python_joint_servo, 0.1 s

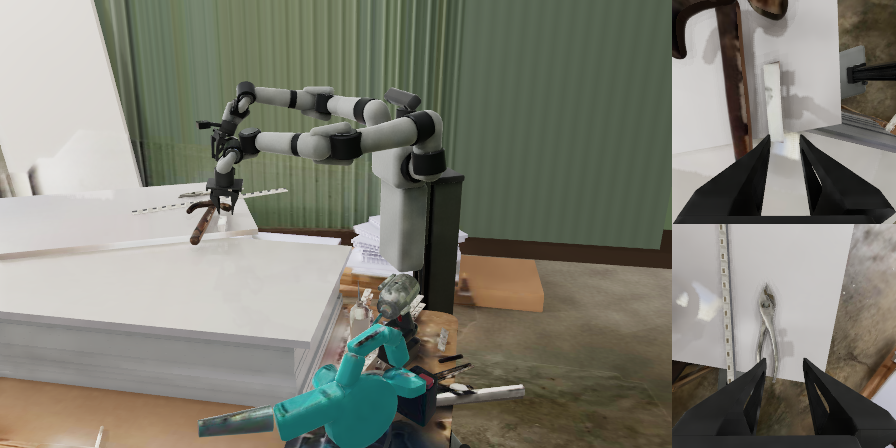R joints -68 70 -40 -77 50 70 -37, 483 -484 340, 43 4 -90, 11 -99 1, 44. L joints -84 6 -65 -64 5 30 -80, 531 -72 277, 0 -15 -99, -96 29 -4, 35. Camera 826 1701 880, -32 -88 -34, -94 34 0
right.servo_j([-1.188, 1.226, -0.692, -1.335, 0.879, 1.226, -0.651])
right.gripper.move(0.044)
left.servo_j([-1.471, 0.102, -1.132, -1.118, 0.094, 0.531, -1.401])
left.gripper.move(0.035)

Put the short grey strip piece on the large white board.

right.gripper.move(0.045)
left.servo_j([-1.515, 0.283, -1.174, -1.318, 0.171, 0.521, -1.378])
left.gripper.move(0.042)
